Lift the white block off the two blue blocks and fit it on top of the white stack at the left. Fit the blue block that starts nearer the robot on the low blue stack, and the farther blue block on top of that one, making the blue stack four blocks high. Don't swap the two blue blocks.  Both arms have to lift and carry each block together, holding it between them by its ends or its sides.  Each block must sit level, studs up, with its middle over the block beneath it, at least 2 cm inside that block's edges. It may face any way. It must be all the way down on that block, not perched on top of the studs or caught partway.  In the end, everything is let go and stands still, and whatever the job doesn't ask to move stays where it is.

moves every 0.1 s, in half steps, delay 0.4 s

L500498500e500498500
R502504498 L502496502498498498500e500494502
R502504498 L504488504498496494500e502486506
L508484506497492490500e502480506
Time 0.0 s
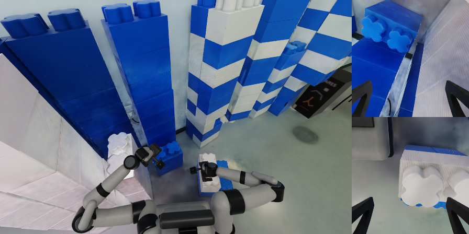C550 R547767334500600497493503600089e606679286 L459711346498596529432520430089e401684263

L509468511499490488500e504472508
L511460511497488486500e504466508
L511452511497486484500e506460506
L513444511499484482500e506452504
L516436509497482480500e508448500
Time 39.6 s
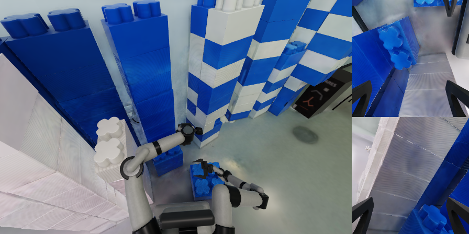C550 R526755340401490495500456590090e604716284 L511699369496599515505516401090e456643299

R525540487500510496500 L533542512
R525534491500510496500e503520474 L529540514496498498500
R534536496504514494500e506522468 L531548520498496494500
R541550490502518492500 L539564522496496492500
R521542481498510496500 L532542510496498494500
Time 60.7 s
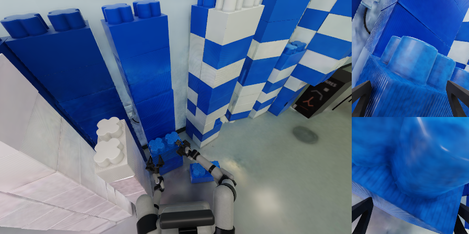C550 R503785404452564560559473576091e573728308 L451776380493458590590458487091e456761262

R461496486500492508500 L528496508502510500500
R474498491500494506500 L518498505502508500500
R488500495500496502500 L508500504502504500500
R496502498500498502500 L502500502
R502504500500500500500 L498500502500502498500
R510500501 L498500498
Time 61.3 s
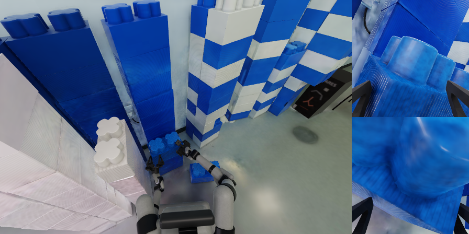C550 R503785404452564560559473576091e573728308 L451776380493457590590458486091e456761262

R516498501 L496502494
R526488495 L501504478
R531482488 L506504464
R531482486 L510506462
R521494491 L511506479
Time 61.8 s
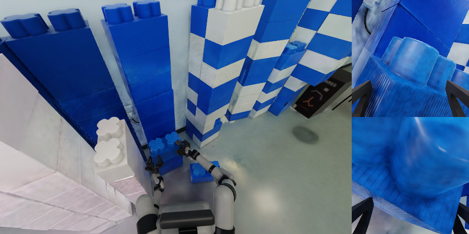C550 R503785404452564560559473576090e573728308 L450776380493457590589457486090e456761261

R518496493 L511502485
R514494493 L509496484
R516492493 L511500483
R516496493 L511502485
R512496495 L511498489
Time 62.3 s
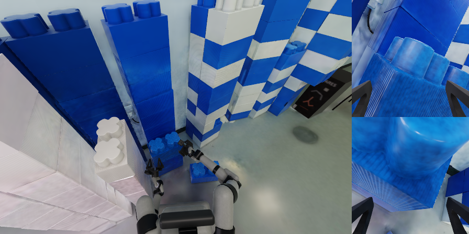C550 R508782402452564560559473576090e579726306 L450777373493458590589456486090e455761255

R512496497 L509496490
R512496497 L509498490
R512496497 L511498489
R512496497 L511498491
R508498498 L510498495
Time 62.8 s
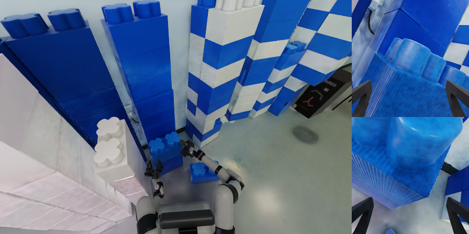C550 R511780400451564559558473577090e582724304 L451777370493458590589456486090e455761252

R506500500 L508498498
L508496500
L508496500
L508496500
L508496500
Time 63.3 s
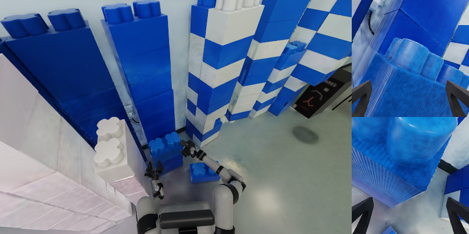C550 R512779399451564559558473577090e584724304 L451778368493458590589456486090e454761250

L508496500
L506498500
L506500500
L506500500
hold
hold
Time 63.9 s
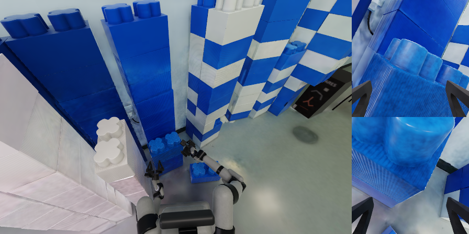C550 R513779400451564559559473577090e584724304 L451777368493457590589456486090e454761250

R510524497499506490460 L529510490496510508500
R520548495497512482460 L557522479491520516500
R518552493495510482460 L557528477489520513500
R515552487495510480460 L553532477487522513500
R525548489495512476460 L557528477489524515500
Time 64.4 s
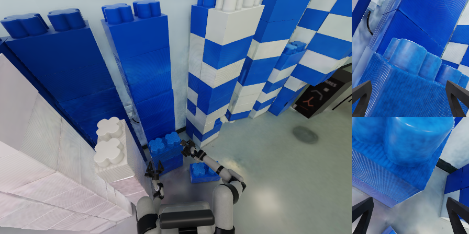C550 R513779400453564560559473576083e584724304 L452777368495457590589457485090e454761250

R517540491495510482476 L551526479489522513500
R521540487493512482500 L553532477487524513500
R527542485493514478500 L558534473485526517500
R519534485495510482500 L543528478487520513500
R521534479489512485500 L539534476485520511500
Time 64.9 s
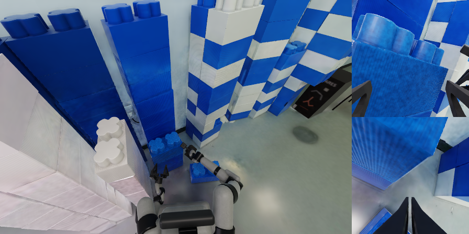C550 R520791398471574561563466570002e580726304 L466783362516465592590467472090e450760245

R531536478485518483500e476528495 L543544474481526513500
R536540470481522487500e474534491 L546558466475530515500
R530540466478522493500 L538562466471528512500
R515524477486512497500 L523538479482518507500
R513520483488514501500 L523534475482516501500
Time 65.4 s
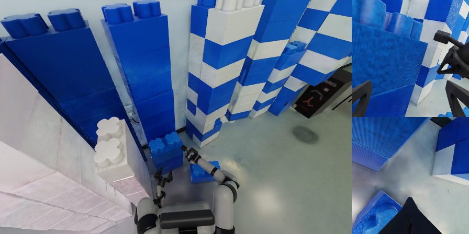C550 R527799394491581557565462565000e576729305 L478790356536478591587473458090e444758242

R519524477484518505500e485530485 L530544470478518499500
R519524477486516503500e485530483 L528544469478518499500
R514530473488514507500 L532540472480516497500
R511528477489516509500 L538542470478518497500
R517524481489518509500 L542536472478518495500
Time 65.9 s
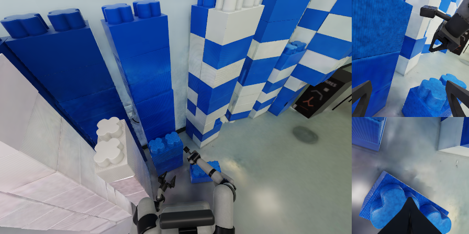C550 R535806388503589545574468559000e573734303 L486802349553498585580469449090e438755241

R523526479491518510500 L539542474478516499500
R523532477491518512500 L545544478478518501500
R527534477493518510500e488532471 L547544477480518499500
R531534478496520508500e486536465 L541546480480516501500
R535540474496522508500 L537554480478516505500
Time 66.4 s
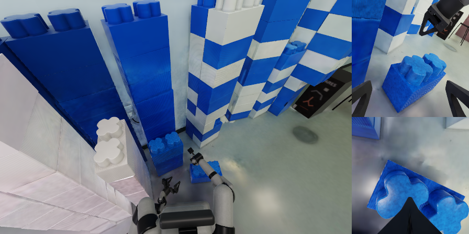C550 R541812383503593536584478549000e571740299 L495812341564511576572457445090e436753241

R529538476498520508500 L533550484480516507500
R539538476500520506500 L523554481479516509500
R543538476500522504500 L515556479479514509500
R541538474500520502500e482528467 L511556479481512509500
R521522485502512502500e481522475 L509532488488510505500
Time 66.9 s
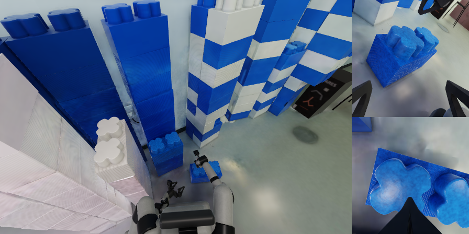C550 R551821378502595531593487533000e570747292 L505825334573526563566448445090e437754245

R511520485502506502500 L507524490490508503500
R511516491502506502500 L501526490492506506500
R520512493502508500500 L499530486490506505500
R516510493502508500500e483512487 L503524486490506505500
R510512493e481514487 L502516494494506504500
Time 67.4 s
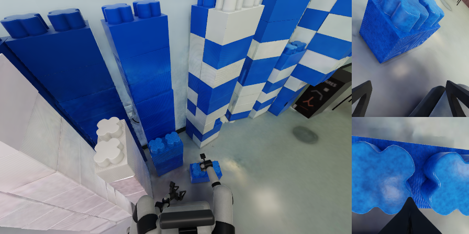C550 R561829372506595530598488518000e568752285 L507837329576540551564445447090e439755249

R502510494500504500500 L502512498496504502500
R500506496 L500512496494504502500
R504504498 L500510496494504502500
R510506497500502498500 L500508498
R510506497502504498500 L502510496496502502500
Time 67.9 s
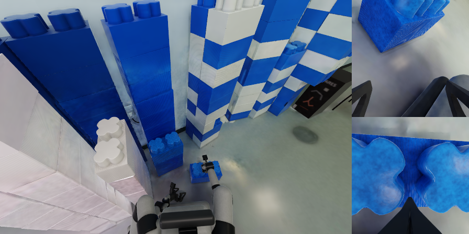C550 R566831371507595531599488512000e566754282 L507843326576546546565444449090e439755251

R510504499 L502510496
R506506496 L504508498496504502500
Re488504497 L502504498e497498512
R500498504e488504499
R494498502 L500500504
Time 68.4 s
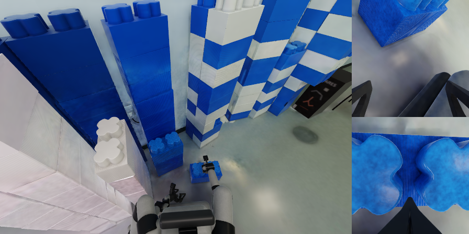C550 R567833370508595531599489509000e565755281 L507845325576548544565443450090e440755252

R492500502 L498500506
R494500500 L498500506
R494500500 L498500506
R494500502 L498500506
R494500502 L498500504
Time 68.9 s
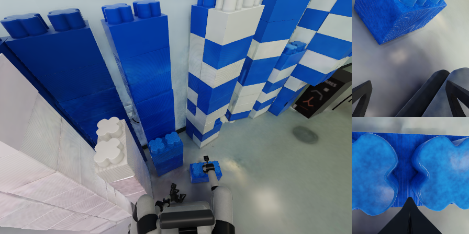C550 R569833370509594532599487509000e564756280 L508846324576549542565443449090e440755253

R494500502 L496500504
R494500502 L498500504
R494500502 L498498506
L498500504
L498498506
L500498506
L500498506
L500498506
L498498506
L498498506
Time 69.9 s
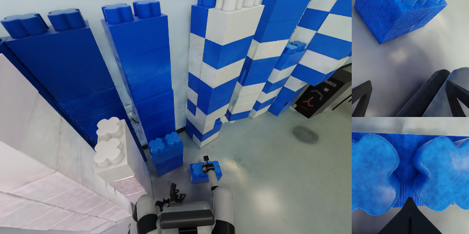C550 R568833370509594532599488509000e564756280 L508846324576550542565443449090e440755253

L498500504
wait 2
R502520506
R501538512
R501542514
R499530520
R501514518
R503510514
R505516512
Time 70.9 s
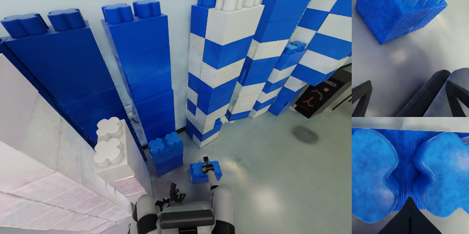C550 R568839370509595531599488509000e563755283 L507846324576550542565443449090e440755253

R505518510
R506508508
R503504510
R503504510
R506508508
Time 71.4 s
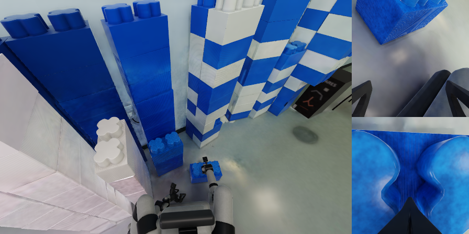C550 R568844372509595531599488510000e561753288 L507846324576550542565443449090e440755253

R506506508
R506506508
R503506510
R504504508
R504500506
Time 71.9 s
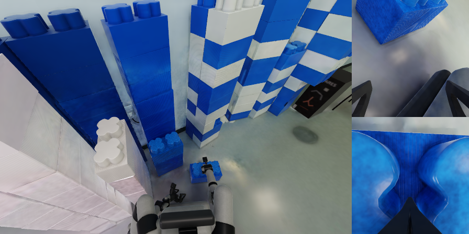C550 R568847373509595531599488510000e560751291 L507846324576550542565443449090e440755253

R504498506
R504498504
R504498504
R506496504
R506498504
